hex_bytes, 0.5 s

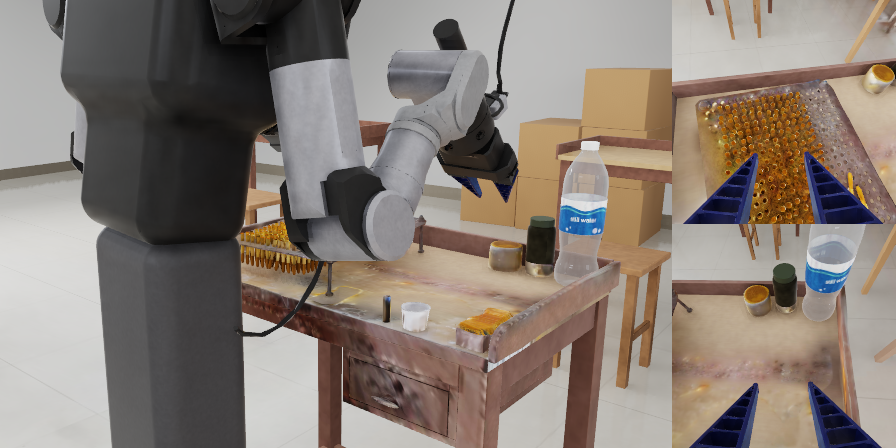R 253 221 1139, 43 63 65, 81 5 -58, 44. L -25 223 1454, 68 60 43, 60 -12 -79, 43. Camera 419, 0 23 97, 100 0 0

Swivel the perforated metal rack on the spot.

6935598809D56AE83BFFF74365289E7C371F496FFF
